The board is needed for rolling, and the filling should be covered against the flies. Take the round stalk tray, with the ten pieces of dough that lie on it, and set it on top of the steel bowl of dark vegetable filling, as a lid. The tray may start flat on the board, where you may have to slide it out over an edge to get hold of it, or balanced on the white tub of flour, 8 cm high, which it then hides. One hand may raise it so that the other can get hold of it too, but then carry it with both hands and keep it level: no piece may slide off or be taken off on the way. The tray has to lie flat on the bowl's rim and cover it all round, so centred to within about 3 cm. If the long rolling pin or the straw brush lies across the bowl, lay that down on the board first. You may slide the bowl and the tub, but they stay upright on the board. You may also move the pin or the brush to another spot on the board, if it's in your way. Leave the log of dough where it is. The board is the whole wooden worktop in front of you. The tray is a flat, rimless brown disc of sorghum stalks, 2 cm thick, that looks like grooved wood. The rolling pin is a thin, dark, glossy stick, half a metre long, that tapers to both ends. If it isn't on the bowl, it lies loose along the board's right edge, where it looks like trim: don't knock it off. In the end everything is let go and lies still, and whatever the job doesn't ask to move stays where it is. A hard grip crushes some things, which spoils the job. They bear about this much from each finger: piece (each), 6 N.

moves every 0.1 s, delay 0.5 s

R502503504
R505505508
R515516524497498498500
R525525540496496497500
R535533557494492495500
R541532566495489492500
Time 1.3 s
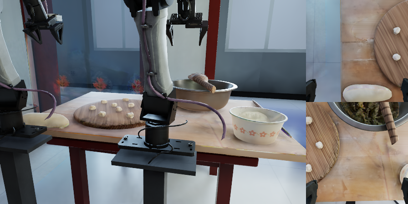C515 R529497443509590543598500479090 L394496473510589545597501477090

R544528571497487490495
R545527570497486489495
R543529566497486490500
R541531561496487491500
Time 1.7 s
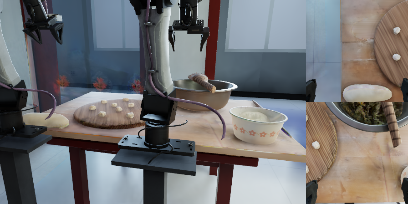C515 R535508453506594533599500483090 L394496473510589545597501477090

R533529548497490494500
R526526537498494495500
R517516521500496497500
R512508513501498497500
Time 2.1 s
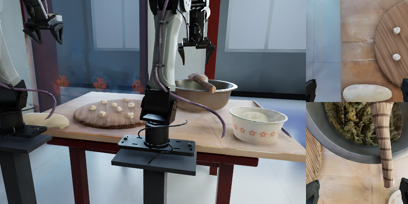C515 R546518473508596528600493494085 L394496473510589545597501477090

R509501508502498498500
R507499506502499498500
R507500506
R506501505
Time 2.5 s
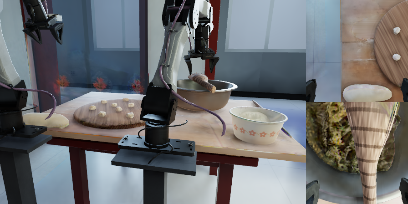C515 R554529486510597524599490501085 L394496473510589545597501477090

R506501505
R505502505
R505502504
R503501502
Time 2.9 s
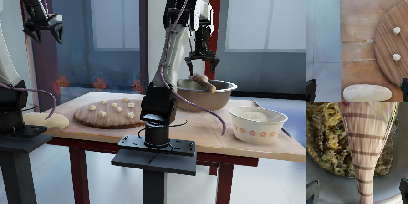C515 R554529487510596525599489502085 L394496473510589545597501477090

R502500502
hold
hold
hold
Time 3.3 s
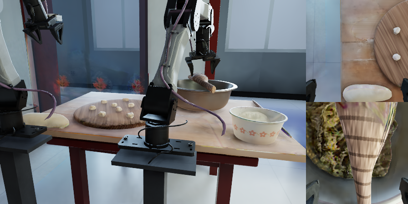C515 R555529487511596525599488502085 L394496473510589545597501477090

hold
hold
R500503500
R501507501
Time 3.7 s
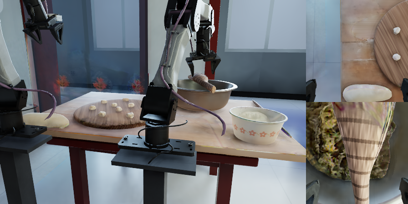C515 R556529488511596526599488503085 L394496473510589545597501477090

R503517503500500500492
R504527505499500500492
R504535505499500500493
R504536506
R502527505
R502516504
R501508502500500500460
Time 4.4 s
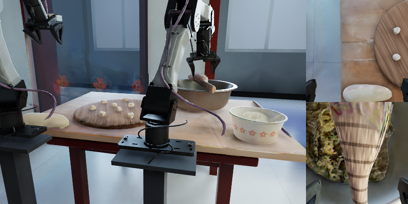C515 R557532489512596527599487502077 L394496473510589545597501477090

R500505500500500500460
R499506498499500500460
R498506498499500501460
R498506498499500501460
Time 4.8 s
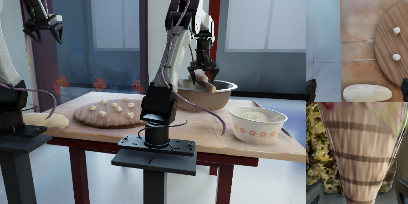C515 R558540491512596526599487502075 L394496473510589545597501477090

R498505498499500501460
R498501498
R498497498
R497484496
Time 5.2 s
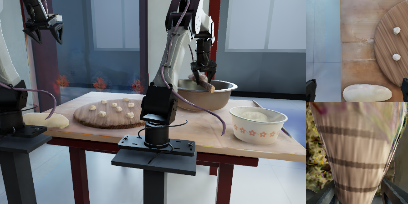C515 R558540491512596527599486502046 L394496473510589545597501477090

R496471493
R495468492
R495469492
R495478492
R496481493
R498480497
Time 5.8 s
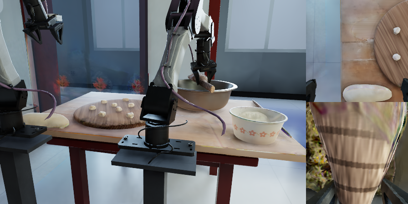C515 R558537491512596526599487502046 L394496473510589545597501477090

R499479498503500499490
R499479499503500499490
R499479499503500498490
R500480500504500498490
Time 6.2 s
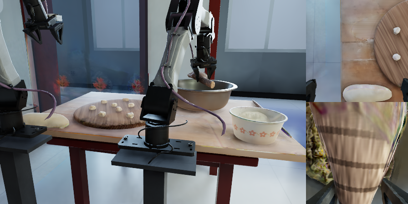C515 R557536489511597523599488503046 L394496473510589545597501477090

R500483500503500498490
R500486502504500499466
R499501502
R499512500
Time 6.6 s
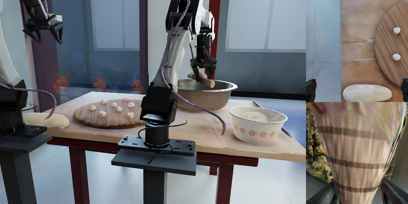C515 R557535488511597522599488503040 L394496473510589545597501477090

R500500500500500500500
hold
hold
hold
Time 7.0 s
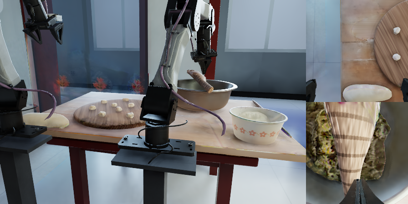C515 R557528489513595528599485502000 L394496473510589545597501477090

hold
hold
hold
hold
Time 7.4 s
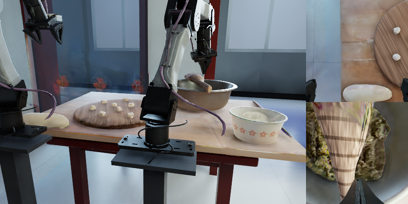C515 R557528489513595528599485502000 L394496473510589545597501477090

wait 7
R497501499500500500540
R494501497499500501540
R491502495499500501540
R489501494499500501535
R488499493499500501527
R487495496501500500510
R490497499
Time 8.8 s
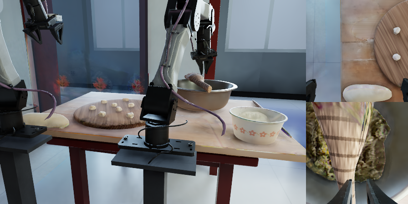C515 R557529488513595527599486502043 L394496473510589545597501477090

R493500501
R498512505
R500522508
R500528509
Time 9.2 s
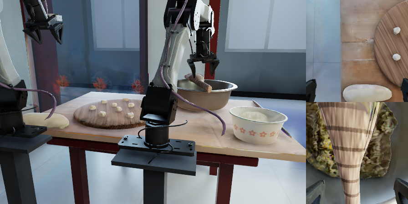C515 R555531486512596525599487503073 L394496473510589545597501477090

R502529512
R502523512
R501520510
R499517506499501500460
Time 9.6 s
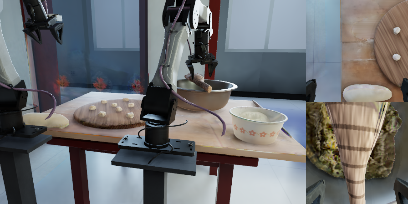C515 R554534486512596525599487503073 L394496473510589545597501477090

R497516503498501501460
R497515502498500501460
R497514501497500501461
R497514501497500501461
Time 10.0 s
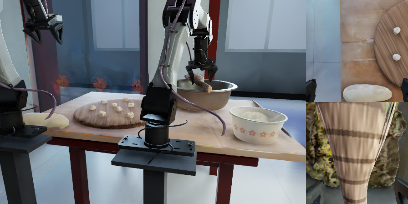C515 R555538489513595528599486503073 L394496473510589545597501477090

R497514501497500501461
R497510501
R497505501
R496492498
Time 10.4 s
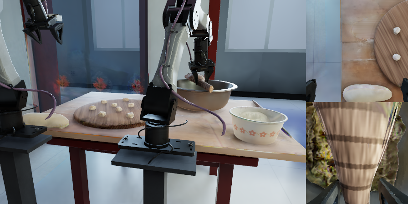C515 R555539489513595528599486503040 L394496473510589545597501477090

R495479494498500502490
R493476490
R493475488
R494478492
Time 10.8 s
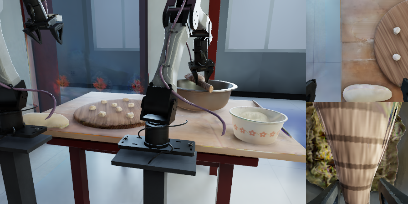C515 R556539490514595528599485502040 L394496473510589545597501477090

R495479493
R495479493
R496479493
R496479493
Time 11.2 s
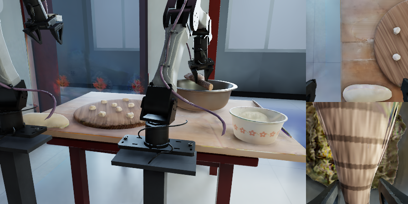C515 R555537489513596526599486503040 L394496473510589545597501477090

R496480494
R498483498
R500486503504500499490
R502491506504500499490
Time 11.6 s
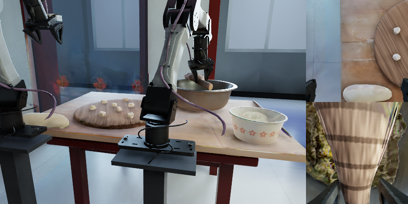C515 R555537488512596525599487503040 L394496473510589545597501477090

R502496506503500499490
R502499505
R501500505
R501500504
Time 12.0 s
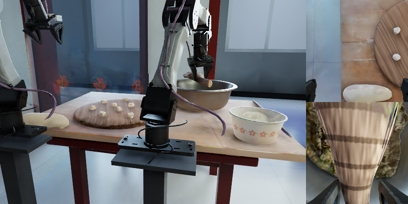C515 R553533486511597523599488503040 L394496473510589545597501477090

R501500504
R501500503
R501501502
hold
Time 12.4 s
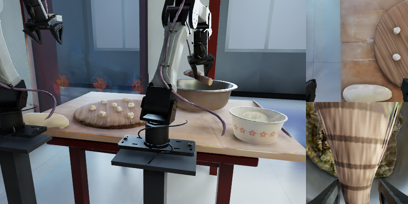C515 R553532486512596525599487503040 L394496473510589545597501477090

hold
hold
hold
hold
